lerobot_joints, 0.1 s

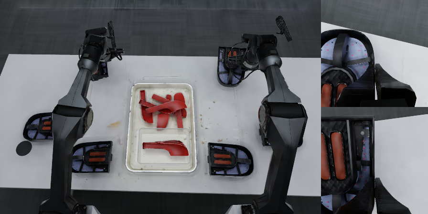R joints -5 136 -123 -3 63 6, 547 -337 80, 27 -10 -96, -17 -98 5, 2. L joints -6 146 -142 8 64 -27, 603 237 81, 43 10 -90, 21 -98 -1, 2. Camera 1 -2 856, 43 1 -90, 0 -100 -2
{"right_j1.pos": -4.9, "right_j2.pos": 136.3, "right_j3.pos": -122.6, "right_j4.pos": -3.1, "right_j5.pos": 62.8, "right_j6.pos": 6.5, "right_grip.pos": 2, "left_j1.pos": -6.5, "left_j2.pos": 146.3, "left_j3.pos": -141.6, "left_j4.pos": 8.4, "left_j5.pos": 63.7, "left_j6.pos": -26.6, "left_grip.pos": 2}

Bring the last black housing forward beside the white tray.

{"right_j1.pos": -5.1, "right_j2.pos": 136.2, "right_j3.pos": -122.4, "right_j4.pos": -2.7, "right_j5.pos": 62.2, "right_j6.pos": 7.1, "right_grip.pos": 0, "left_j1.pos": -6.5, "left_j2.pos": 146.9, "left_j3.pos": -143.1, "left_j4.pos": 8.3, "left_j5.pos": 65.0, "left_j6.pos": -26.3, "left_grip.pos": 0}
